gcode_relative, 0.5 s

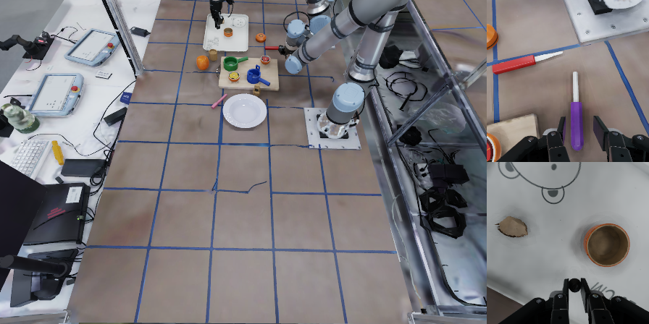R 608 -353 54, -1 0 -100, -51 86 0, 15. L 181 -78 65, -13 -48 -87, -97 25 0, 36. Camera 462 1122 1000, -2 -48 -88, -100 -1 3

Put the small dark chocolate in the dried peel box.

T1 G91 G1 X-49.6 Y16.2 Z2.7 A0.0 B0.0 C0.0 S0.0
T2 G91 G1 X0.0 Y0.0 Z0.0 A0.0 B0.0 C0.0 S36.1
